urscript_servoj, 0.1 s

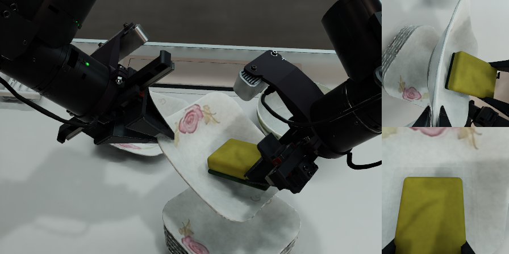R joints 27 87 87 -65 -24 -23, 285 -90 214, 14 53 -84, 82 -53 -20, 47. L joints -31 92 92 -57 29 -41, 299 32 240, 13 -67 -73, 0 -74 67, 7. Camera -25 -28 609, 67 5 -74, 8 -100 0
servoj([0.4638, 1.5254, 1.5185, -1.1331, -0.4159, -0.3992]) # right
rq_move(118) # right
servoj([-0.5484, 1.6015, 1.6002, -0.9971, 0.5005, -0.7196]) # left
rq_move(234) # left

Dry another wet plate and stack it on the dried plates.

servoj([0.4237, 1.4616, 1.4391, -1.1740, -0.4241, -0.4470]) # right
rq_move(248) # right
servoj([-0.5479, 1.5993, 1.6011, -0.9977, 0.4724, -0.7213]) # left
rq_move(255) # left
